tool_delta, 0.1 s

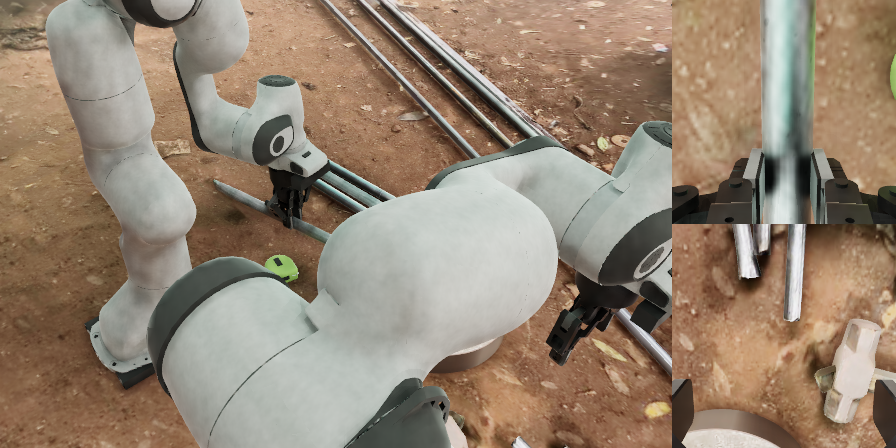R 332 676 508, -2 100 0, -78 -2 -62, 85. L -84 918 1016, 5 100 -5, -62 -1 -79, 21. Camera 986, 1 68 74, 100 -1 0

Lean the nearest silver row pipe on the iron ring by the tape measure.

L500498504501500500480
